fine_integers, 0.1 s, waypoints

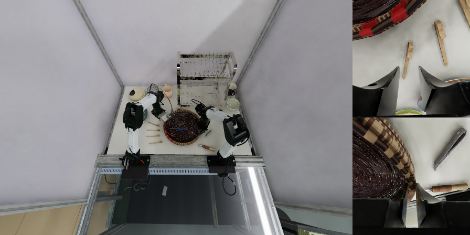R 213 -176 47, -3 -3 -100, -44 -89 4, 14. L 367 176 46, -16 -11 -98, -71 70 4, 34. Camera -190 -4 979, 50 2 -87, 1 -100 -2
21287,-17639,4674,30203,-7086,-413,1399,36696,17568,4595,11402,-27178,518,3386

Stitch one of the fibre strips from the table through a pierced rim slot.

21171,-17638,4447,30105,-7310,-418,0,37244,17569,2669,11482,-27324,840,3399
